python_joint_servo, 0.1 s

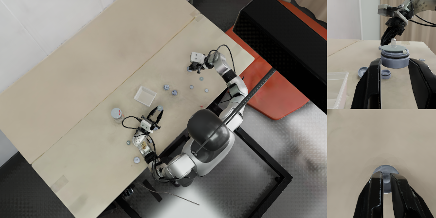R joints -29 -55 2 18 14 34 63, 335 -261 49, 51 45 -73, 65 -76 -2, 8. L joints -17 21 -11 16 -32 -15 -71, 265 17 91, 22 -95 21, -97 -23 1, 26. Camera -24 255 1392, 21 -19 -96, -67 -74 0
right.servo_j([-0.505, -0.961, 0.041, 0.323, 0.243, 0.594, 1.096])
right.gripper.move(0.008)
left.servo_j([-0.291, 0.374, -0.183, 0.277, -0.565, -0.260, -1.233])
left.gripper.move(0.026)

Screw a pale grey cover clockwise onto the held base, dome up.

right.servo_j([-0.485, -1.000, -0.017, 0.075, 0.311, 0.816, 1.063])
right.gripper.move(0.000)
left.gripper.move(0.000)
